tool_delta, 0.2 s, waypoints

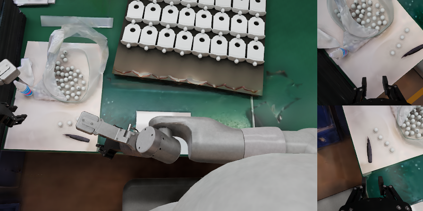R -157 814 156, -63 75 19, 28 0 96, 24. L -394 775 227, 22 94 27, 77 0 -63, 32. Camera 905, 0 95 31, 100 0 0

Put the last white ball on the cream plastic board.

done
